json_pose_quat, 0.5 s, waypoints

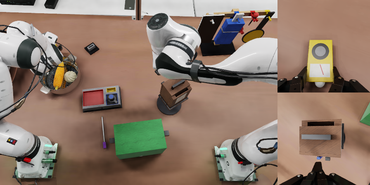R 326 -151 306, 5 -26 -96, -58 78 -24, 0. L 646 580 16, 46 20 -87, 40 -92 0, 51. Camera -151 -7 1105, 42 0 -91, 2 -100 1
{"right": {"position": [0.326, -0.151, 0.306], "rotation": [0.016, 0.303, -0.943, 0.134], "gripper": 0.000}, "left": {"position": [0.646, 0.580, 0.016], "rotation": [0.053, -0.946, -0.196, -0.254], "gripper": 0.051}}

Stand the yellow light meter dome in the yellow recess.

{"left": {"position": [0.604, 0.522, 0.146], "rotation": [0.045, -0.979, -0.164, -0.112], "gripper": 0.011}}
